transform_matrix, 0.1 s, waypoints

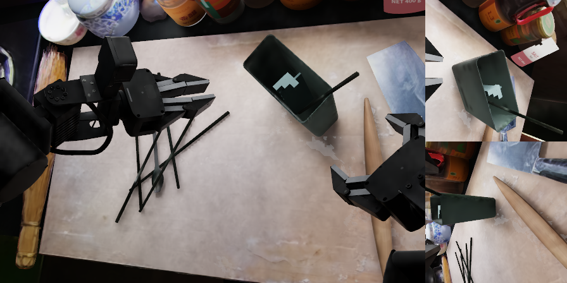R 281 -156 174, 54 54 -64, -71 70 -1, 81. L 370 83 153, 35 -65 -68, -89 -45 -3, 20. Camera 144 -195 735, 23 39 -89, 9 -92 -37
right matrix: -0.447 -0.711 0.543 0.281 -0.460 0.703 0.542 -0.156 -0.767 -0.008 -0.641 0.174; gripper: 0.081
left matrix: 0.283 -0.893 0.350 0.370 -0.617 -0.449 -0.646 0.083 0.734 -0.034 -0.678 0.153; gripper: 0.020

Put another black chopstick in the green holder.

right matrix: -0.446 -0.706 0.551 0.281 -0.452 0.708 0.542 -0.155 -0.773 -0.007 -0.635 0.174; gripper: 0.082
left matrix: 0.501 -0.787 0.360 0.367 -0.662 -0.616 -0.427 0.132 0.558 -0.024 -0.830 0.121
